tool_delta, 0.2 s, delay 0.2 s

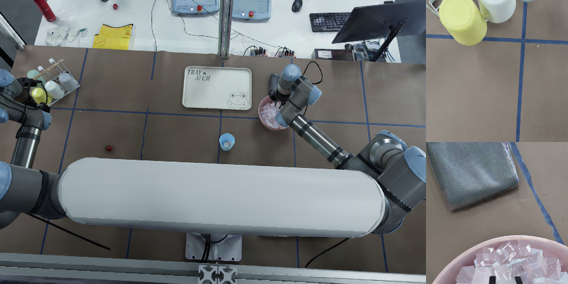R 353 1545 800, 0 100 0, 87 0 -49, 23. L -798 1404 666, -1 100 -4, 100 1 1, 88. Camera 1633, 1 93 36, 100 -1 0

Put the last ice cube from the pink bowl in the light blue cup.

R483492442500500500477
